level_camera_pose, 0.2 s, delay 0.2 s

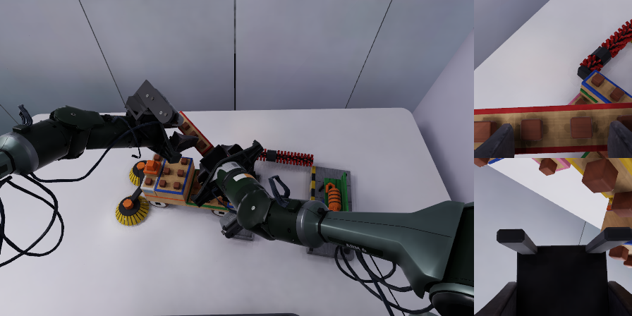R -45 523 342, -39 50 77, -75 31 -58, 51. L -112 493 394, 66 59 47, 60 -3 -80, 59. Camera 704, 0 83 55, 100 0 0
R489631336461550577425531442051 L472623348566559547560497420059

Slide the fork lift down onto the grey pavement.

R489631336461550577425531442011 L474623350566557548560497420055
